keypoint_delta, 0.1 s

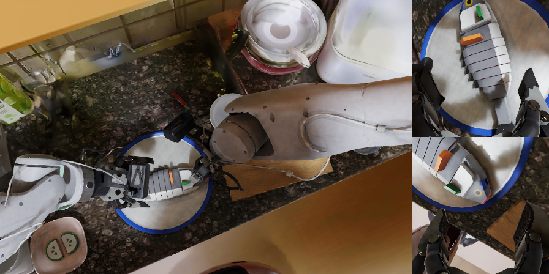R -2 728 177, -30 95 -4, 62 23 75, 87. L -138 735 141, 70 70 15, -5 26 -96, 96. Camera 812, 0 94 33, 100 0 0

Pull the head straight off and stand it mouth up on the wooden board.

R514508500488487485470498506 L514486507467523496501506496
